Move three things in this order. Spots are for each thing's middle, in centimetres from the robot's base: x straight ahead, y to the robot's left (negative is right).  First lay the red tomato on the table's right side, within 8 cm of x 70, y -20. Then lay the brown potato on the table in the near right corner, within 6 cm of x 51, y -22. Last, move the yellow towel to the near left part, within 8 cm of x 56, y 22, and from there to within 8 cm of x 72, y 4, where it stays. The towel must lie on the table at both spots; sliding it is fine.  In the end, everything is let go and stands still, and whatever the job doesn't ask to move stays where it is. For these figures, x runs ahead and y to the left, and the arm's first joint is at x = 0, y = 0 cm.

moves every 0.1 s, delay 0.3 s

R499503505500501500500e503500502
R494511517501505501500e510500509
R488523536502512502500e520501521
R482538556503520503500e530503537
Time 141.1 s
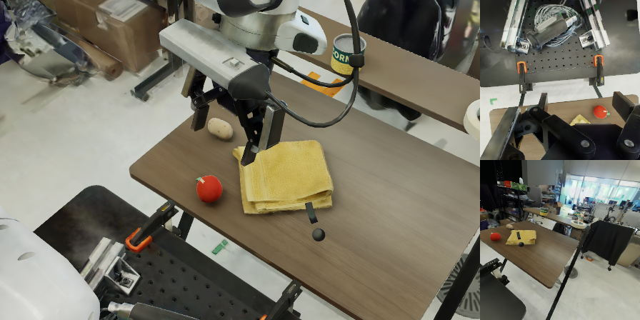C547 R491654399476595480426495567089e438539328

R477553569501527503500e537507554
R476567576498533502500e537512572
R478578578495539500500e531520587
R482586575492543496500e519528597
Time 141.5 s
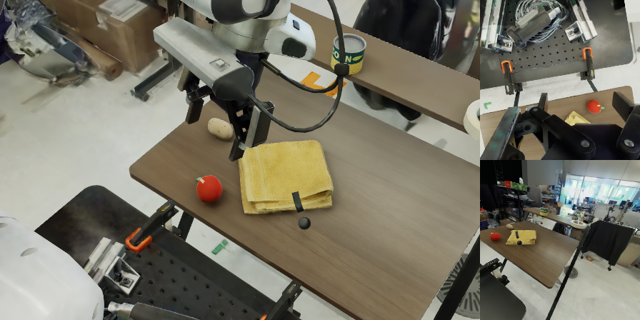C547 R486661409473595486434492575089e442540333

R490591570491545491500e503536602
R500592562490546485500e484543603
R510586552491543480500e468547596
R519573543494539478500e458548582
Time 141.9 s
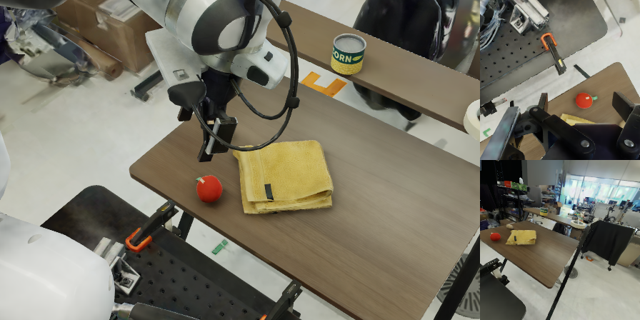C547 R477681429469595495466494594089e449544352

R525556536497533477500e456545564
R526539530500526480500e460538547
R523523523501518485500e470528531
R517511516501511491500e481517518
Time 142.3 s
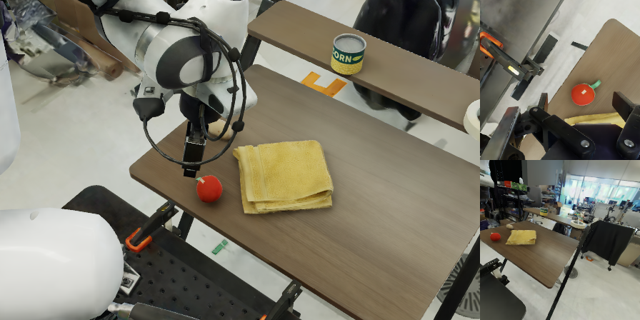C547 R476706442484599498508504600089e443555377

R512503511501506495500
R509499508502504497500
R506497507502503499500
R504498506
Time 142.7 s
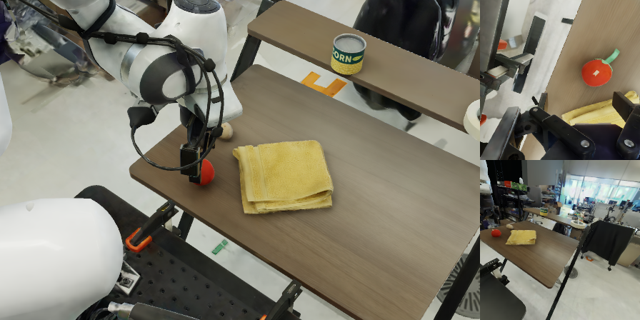C547 R481714447498600498525502597089e434563387

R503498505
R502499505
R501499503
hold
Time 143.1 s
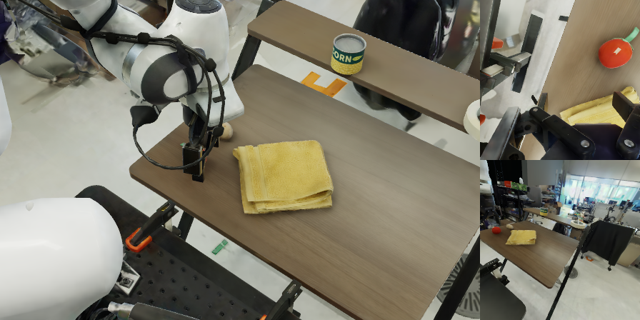C547 R482714448499600500527501596089e434563388

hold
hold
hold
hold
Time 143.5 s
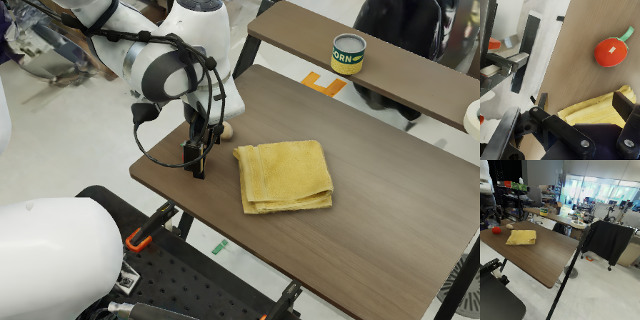C547 R482714449499600500528500596089e434564388

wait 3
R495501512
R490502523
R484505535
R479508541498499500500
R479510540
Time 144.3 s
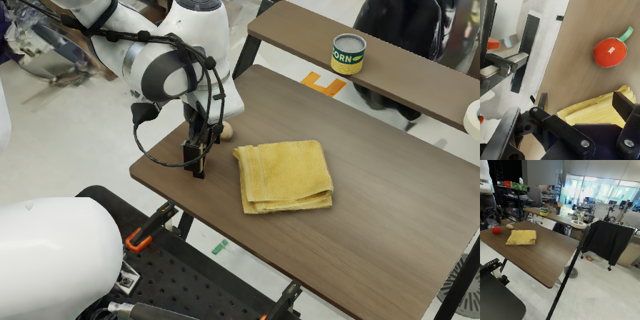C547 R482714450500600501528499596089e433564388

R482523534
R487535526497500500500
R492537517497500501500
R497539510
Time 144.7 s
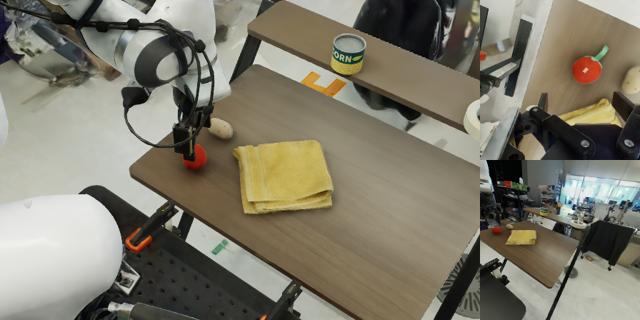C547 R477714462501600502528498596089e429569392

R500538506
R502531505
R502524505
R501516505
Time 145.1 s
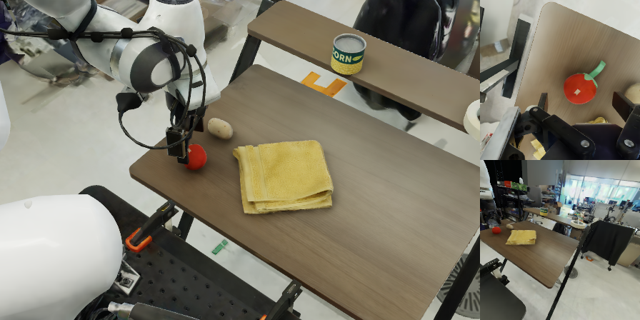C547 R474724467502600499528500596089e427577398

R499511505
R498507505
R498505504
R499503503
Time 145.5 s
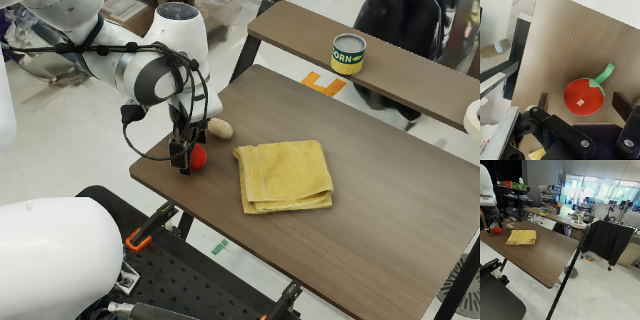C547 R475731467502600498529501596089e428582401

R499502503
R499502503
R499502503
R500501502501498502460
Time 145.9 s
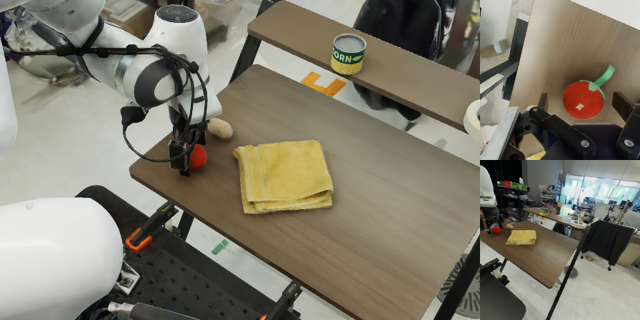C547 R474732467502600498529501596089e428584402

R500500501501499501460
R500499500500499501460
R498499500500499500460
R498499500500500500460
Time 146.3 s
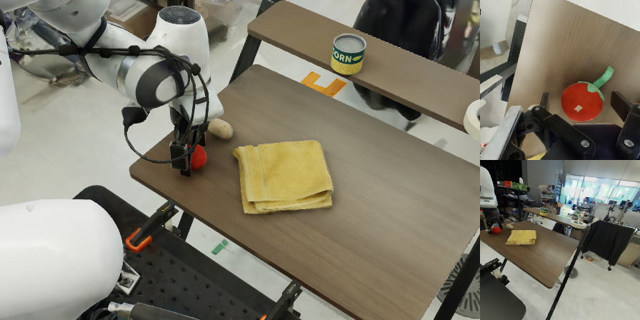C547 R474733468501600499529501596080e430584402

R498498499500500500460
R499498499500500500460
R499498499500500500461
R499498499500500500461
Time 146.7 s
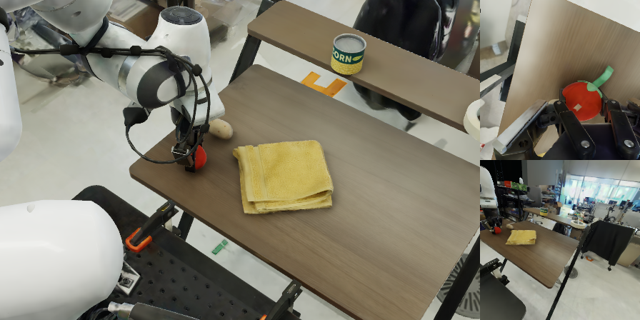C547 R474733468500600499528500596042e430584402

R499498499500500500461
R499498499
R499498498
R499499498
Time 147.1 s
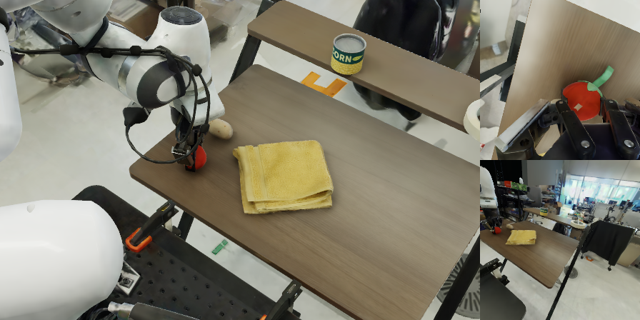C547 R474733468500600500528500596039e430583402

R499499498
R499489498
R499478498
R499463497
R500451496
R500452493
R499457491497501501490
R499472489497502500490
R500486489496502500490
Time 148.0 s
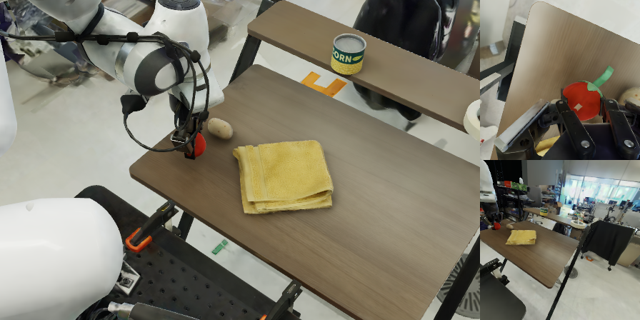C547 R474724470501600502527498596039e429578399

R500495489496502499490
R501500490496502499490
R502500492496502499490
R503499494496502499490
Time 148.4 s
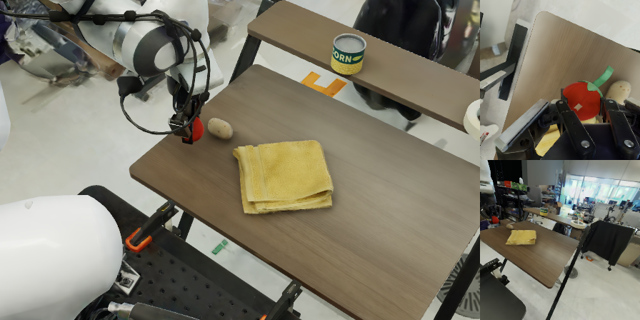C547 R474715470500600503526497596039e429572394

R503499496497502499490
R502499498
hold
hold
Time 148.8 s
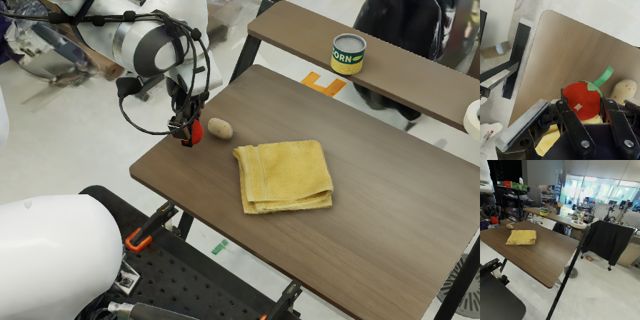C547 R474715468500600500527500596039e428572394

hold
hold
hold
R515500497
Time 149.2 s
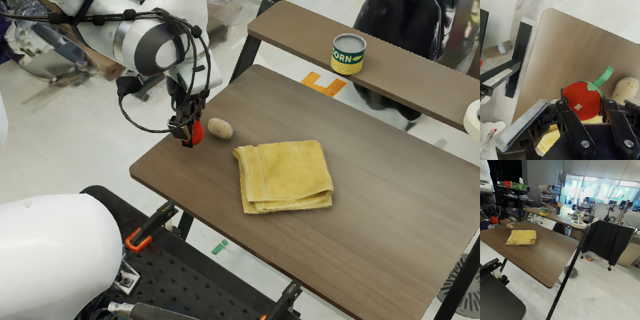C547 R474715467501600499528501596039e428572394

R529500492
R528501492
R535502489
R539503487500499501490
R544503485
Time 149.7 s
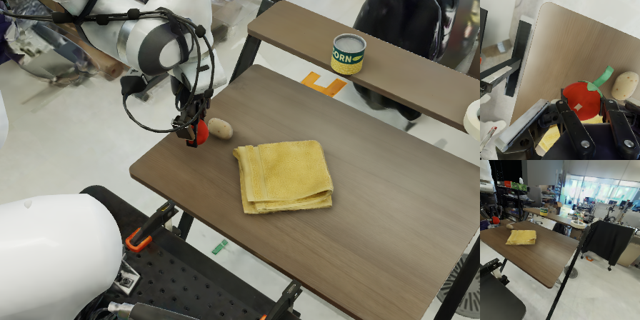C547 R478715467501600499530500595039e429572394

R537503488
R538503488
R538503489501498501490
R542503488
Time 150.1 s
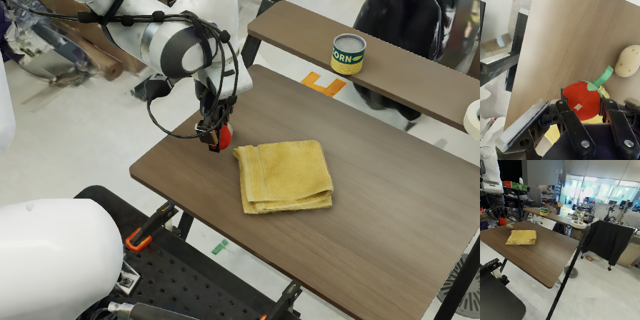C547 R489714463501600499531501595040e434572395

R535503492
R538503492501499502490
R540503493
R545504492
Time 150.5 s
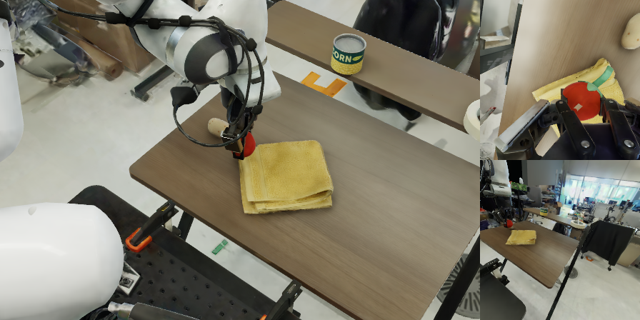C547 R500714458502600499532501595040e439572395

R538505494
R539506493
R541506493501498500490
R545506492
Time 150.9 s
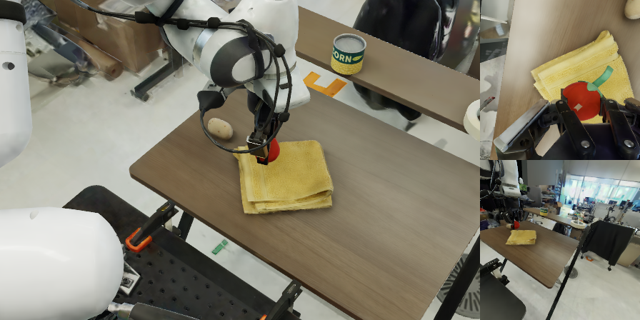C547 R512713454501600499533501594040e445572395

R538506494
R540506493501499501490
R542506493
R546506492
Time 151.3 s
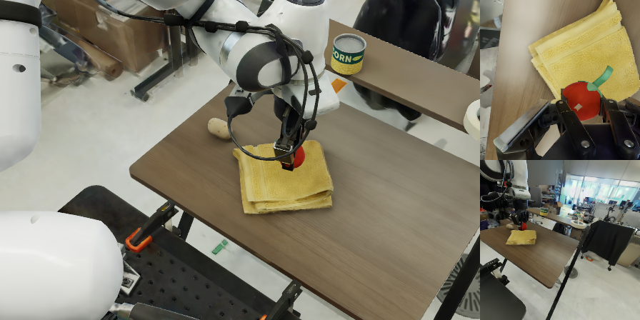C547 R523713450501600499534501594040e451574395

R539506494
R541507494
R542507494501498501490
R546507493
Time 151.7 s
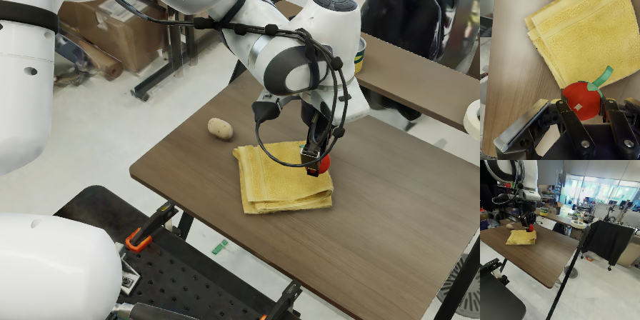C547 R535713446501600499535501594040e457576395

R540507494
R542507493501498501490
R543508493
R547508492501498500490
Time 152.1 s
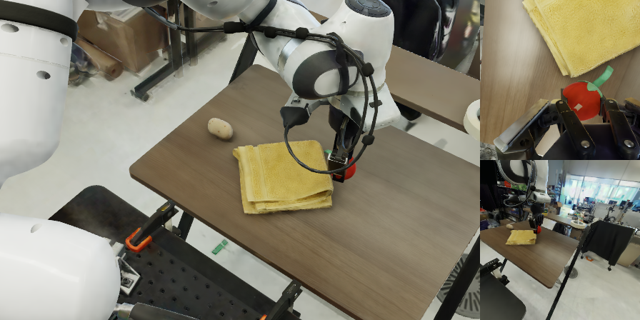C547 R546713443500600499536501593040e463579395

R540508494
R542508493
R544508493501498501490
R549508492
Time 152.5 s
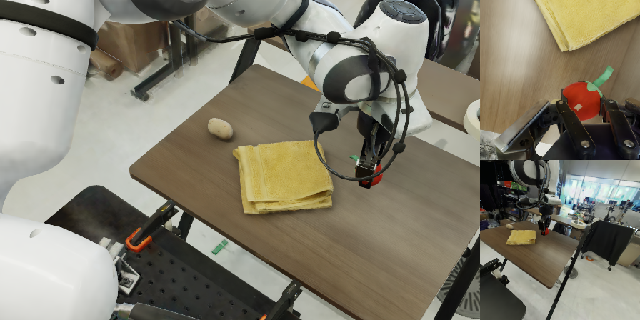C547 R557713439500600499537501593040e469582394

R542508493
R543513493
R543519493501498500490
R546524493
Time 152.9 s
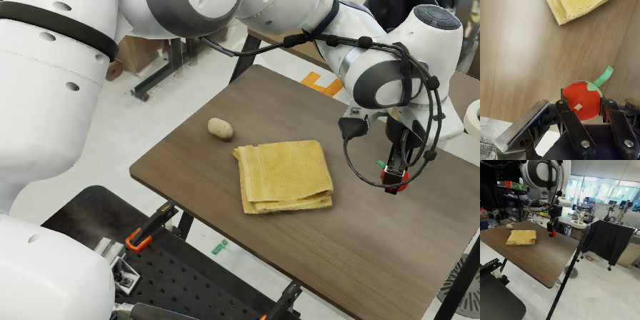C547 R569712435500600499538501592040e476586393

R538523496
R529530499
R520534503502497501490
R514536506502497501490
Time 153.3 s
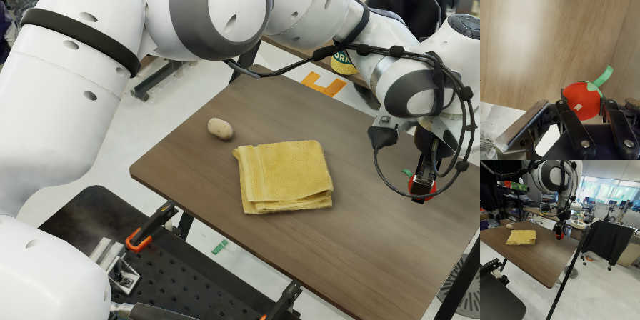C547 R580714431500600498539502592040e483592392

R512535507503498501490
R510528507503498501490
R509524508504499501490
R507520508504499500490
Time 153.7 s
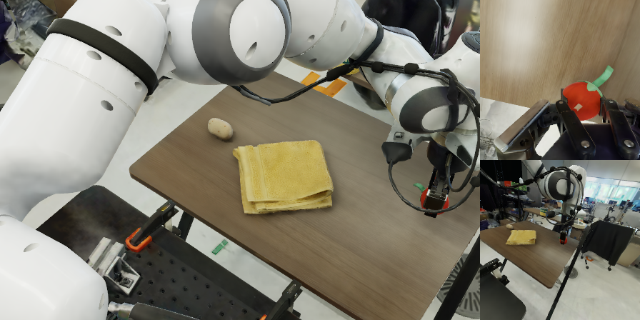C547 R585721429500600497539503592040e487600391

R506519509505499501490
R505518509505499500490
R505516508505500500490
R505516508505500500490
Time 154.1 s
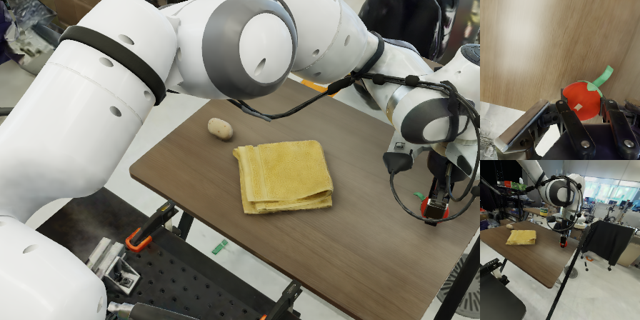C547 R586727429500600496538504592040e489605392

R506517508505500500490
R506516508505500500490
R506515508505500500490
R506513507505500500490
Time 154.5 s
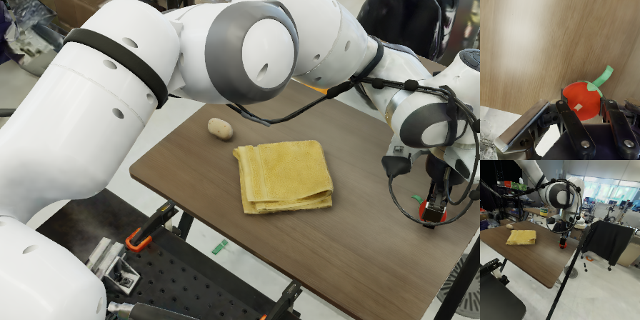C547 R586729429499600496538504592040e490606392

R506511508505500499490
R506509508505500499529
R506509508505500499529
R506509508505500499529
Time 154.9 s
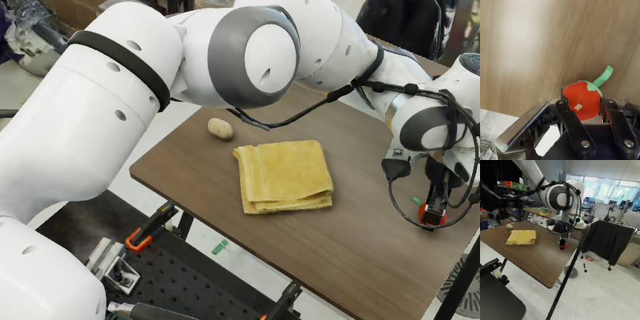C547 R586731429499600496538504593039e490608391

R506508506504499499520
R505506503502499500510
R503504502
R501501501
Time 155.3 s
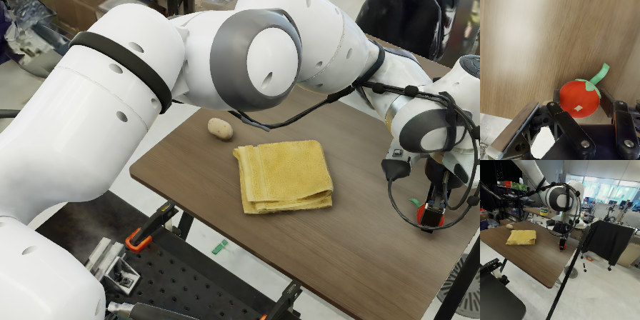C547 R587732430499600498539502592063e491608391

hold
R498499501
R498498500
R498499499
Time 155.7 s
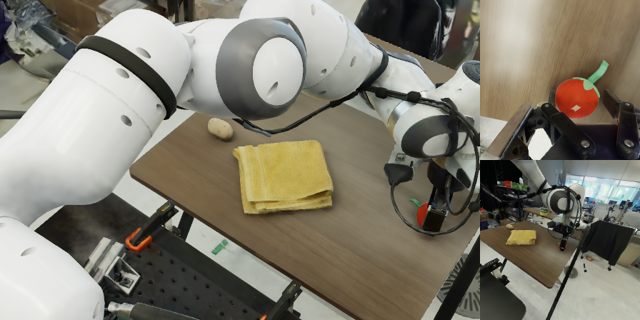C547 R588733431500600500538500592068e492610390

R498499499
R498499498
R498499498
R498499498
R498499498
R498499498
R498499498
R498499499
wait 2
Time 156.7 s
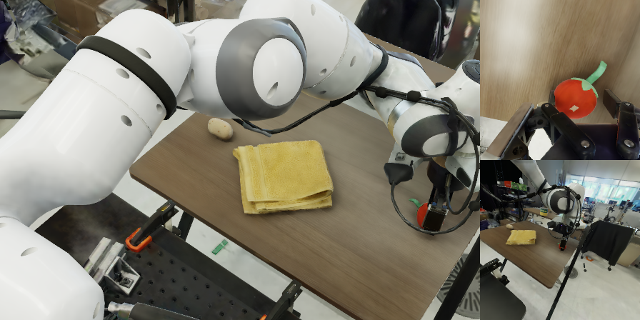C547 R588733431499600500538500593068e492610390

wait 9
R500485499
R500470499
R490452505
R479440510
R465452516500501500500
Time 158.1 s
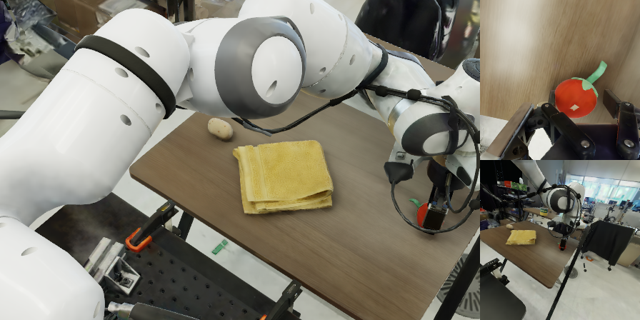C547 R588732431499600499538501593068e491609391

R456468519
R451485519
R463496512
R467501512499503499500
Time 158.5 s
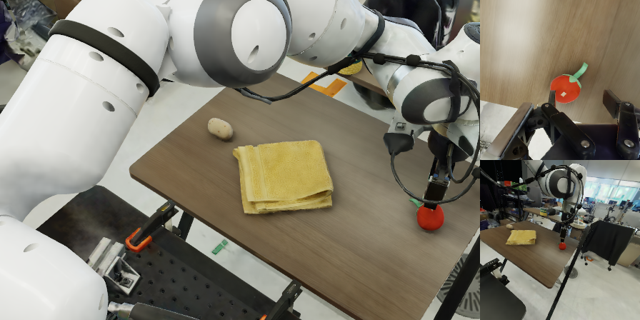C547 R584717435500600501537500593068e486599392

R470501513500504498500
R467500517500504497500
R474498515500503497500
R472497518501503497500
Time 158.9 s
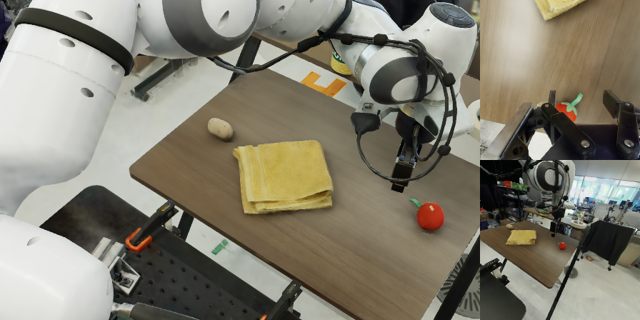C547 R570715441497600500537502593068e478592395

R470497520501503497500
R467497522501503497500
R474498518501503497500
R473498519501503497500
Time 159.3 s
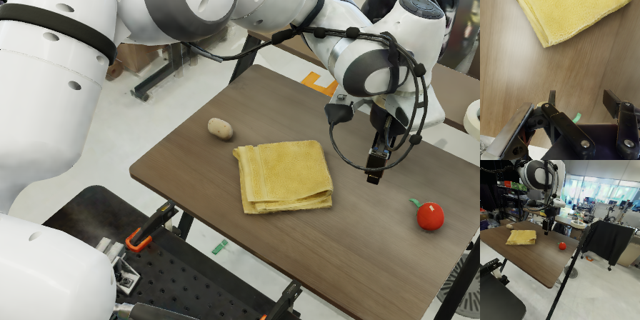C547 R560715447497600499538502592068e472590397

R472498520501503497500
R468498522501503497500
R475498518501503497500
R473498520501503497500
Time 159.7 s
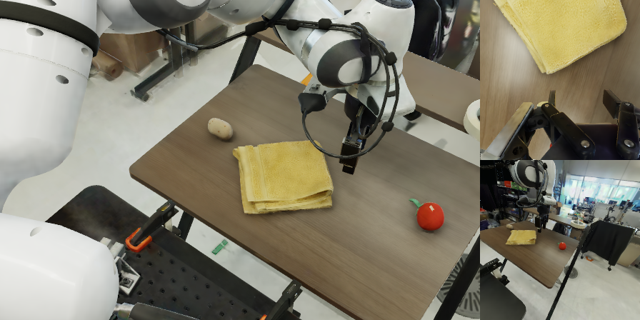C547 R550715453497600499539503592068e466587399

R472498521502503497500
R469497523502503497500
R476498519502503497500
R473498521502503497500
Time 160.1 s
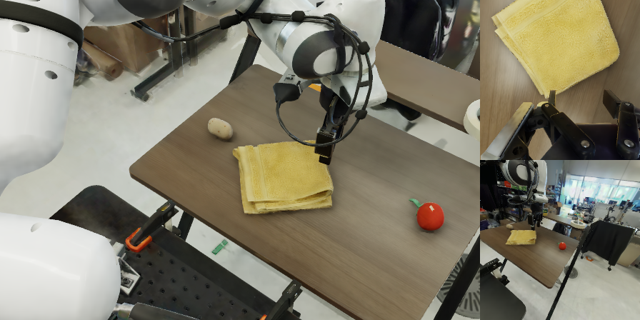C547 R540715458497600498540503592068e461586400

R471498523502503497500
R467498525502503497500
R474498521502503497500
R473498522502503497500
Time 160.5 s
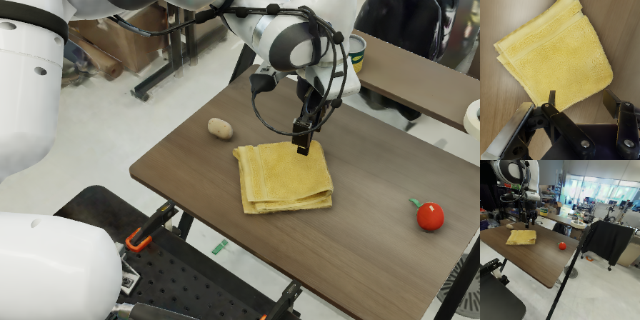C547 R530714464497600498541503591068e455584401

R472499523502503497500
R468498526502503497500
R475498522502503497500
R473498523502503497500
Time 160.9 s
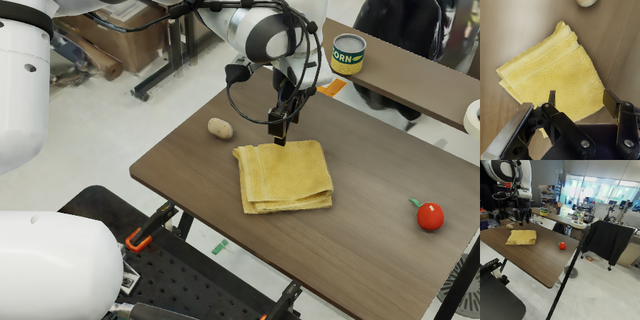C547 R519714470497600498542503591068e450584402

R472499524502503498500
R469499527502503498500
R476499524502502498500
R474499526502502498500
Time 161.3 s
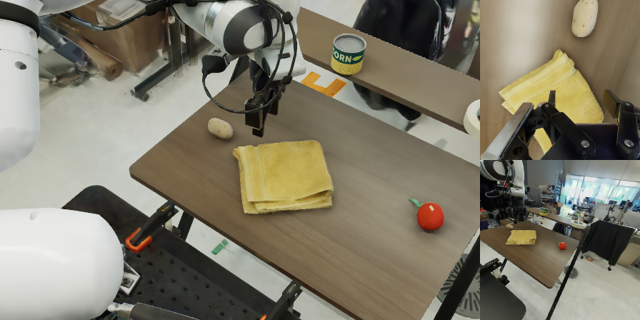C547 R509714476498600498543503590068e444584402

R475499526502503498500
R476499527502503498500
R478500525501502498500
R483501522
